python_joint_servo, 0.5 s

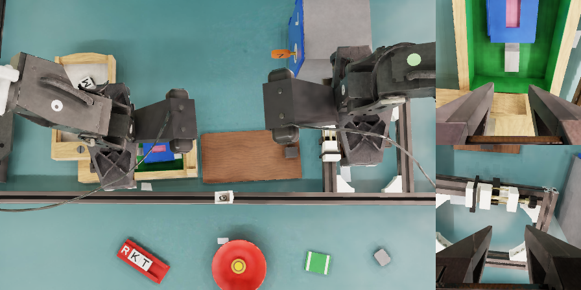R joints 1 -6 26 0 69 -3, -5 -154 142, 1 0 -100, 100 6 1, 28. L joints -7 2 38 -1 51 -12, -33 174 60, 1 2 -100, -99 -11 -1, 29. Camera -162 14 804, 18 1 -98, 1 -100 -1
right.servo_j([0.015, -0.098, 0.461, 0.005, 1.196, -0.052])
right.gripper.move(0.028)
left.servo_j([-0.115, 0.042, 0.667, -0.010, 0.882, -0.214])
left.gripper.move(0.029)

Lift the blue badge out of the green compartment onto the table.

left.servo_j([-0.117, 0.040, 0.663, -0.012, 0.876, -0.214])
left.gripper.move(0.030)
